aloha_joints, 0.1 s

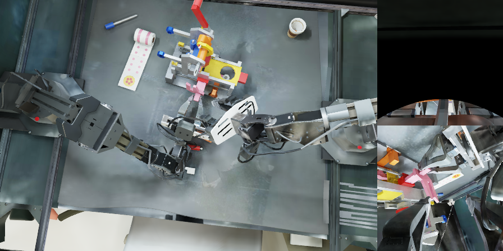R joints 12 0 26 -44 39 -89, -4 -15 155, 30 58 -75, -70 67 24, 49. L joints -22 47 7 82 94 -144, 49 16 54, 97 -23 -1, 23 97 1, 16. Camera -196 22 919, 19 1 -98, 9 -100 1
[-0.376, 0.825, 0.120, 1.429, 1.645, -2.517, 0.27, 0.216, -0.003, 0.449, -0.764, 0.675, -1.553, 0.82]

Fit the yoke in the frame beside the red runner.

[-0.364, 0.843, 0.067, 1.435, 1.643, -2.487, 0.18, 0.216, -0.003, 0.449, -0.764, 0.675, -1.553, 0.84]
